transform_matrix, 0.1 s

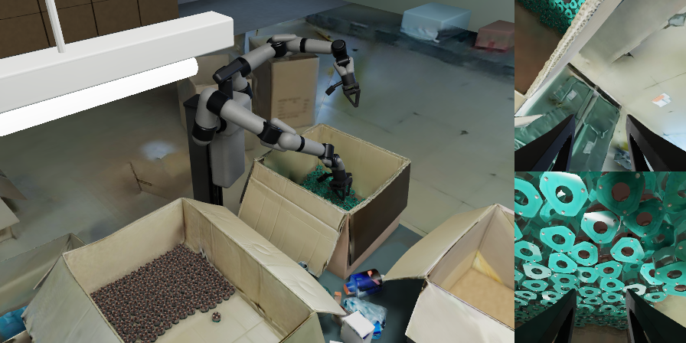R 557 105 859, 35 -5 -93, 11 99 -1, 41. L 496 311 1201, 44 -17 -88, -35 87 -35, 42. Base. Camera 958 -1471 2072, -39 73 -56, 88 47 0
right matrix: -0.929 0.115 0.352 0.557 0.103 0.993 -0.051 0.105 -0.356 -0.012 -0.935 0.859; gripper: 0.041
left matrix: -0.826 -0.348 0.443 0.496 -0.461 0.870 -0.174 0.311 -0.325 -0.348 -0.879 1.201; gripper: 0.042
base: 0.000 0.000 0.000

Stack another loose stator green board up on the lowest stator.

right matrix: -0.929 0.115 0.352 0.559 0.103 0.993 -0.051 0.104 -0.356 -0.012 -0.935 0.855; gripper: 0.043
left matrix: -0.826 -0.347 0.443 0.496 -0.460 0.870 -0.176 0.311 -0.325 -0.349 -0.879 1.201; gripper: 0.043
